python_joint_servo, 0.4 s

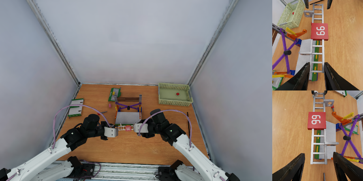R joints 35 63 54 -40 -22 -63, 215 -79 210, 29 66 -69, 88 10 46, 47. L joints -39 56 43 -24 20 48, 205 66 203, 36 -73 -58, -89 -9 -45, 25. Camera -51 -64 895, 63 2 -77, 3 -100 0
right.servo_j([0.612, 1.104, 0.951, -0.696, -0.380, -1.103])
right.gripper.move(0.047)
left.servo_j([-0.681, 0.983, 0.744, -0.422, 0.342, 0.843])
left.gripper.move(0.025)

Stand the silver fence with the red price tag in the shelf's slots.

right.servo_j([0.627, 1.124, 0.947, -0.670, -0.377, -1.078])
right.gripper.move(0.048)
left.gripper.move(0.000)
